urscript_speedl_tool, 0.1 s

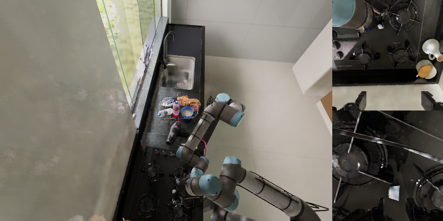R 87 1299 211, -33 94 -8, 24 0 -97, 40. L 33 958 156, -48 87 9, -17 1 -99, 88. Camera 1640, 0 82 57, 100 0 0

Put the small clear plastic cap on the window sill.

speedl(in_tool([0.000, 0.007, 0.076, 0.00, 0.00, 0.00]), a=5) # right
rq_move(137) # right
speedl(in_tool([0.000, 0.000, 0.000, 0.00, 0.00, 0.00]), a=5) # left
rq_move(0) # left
